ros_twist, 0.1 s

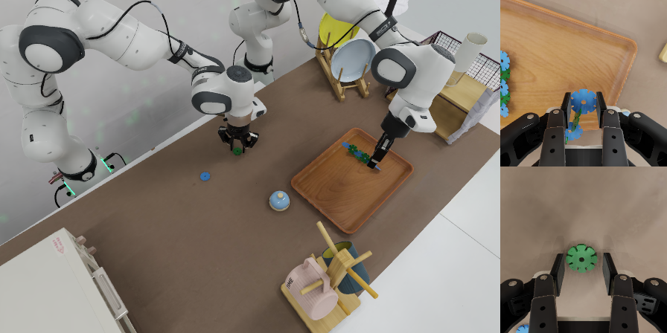R 312 44 20, -4 -3 -100, 80 59 -5, 42. L 693 262 148, 4 -37 -93, 29 -88 37, 32. Camera 877 -376 957, -42 36 -83, 65 76 -1

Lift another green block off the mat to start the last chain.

right_twist: {linear: {x: 0.000, y: 0.000, z: 0.000}, angular: {x: 0.00, y: 0.00, z: 0.00}}
right_gripper: {position: 0.042}
left_twist: {linear: {x: -0.001, y: 0.002, z: -0.094}, angular: {x: 0.22, y: 0.08, z: 0.15}}
left_gripper: {position: 0.000}
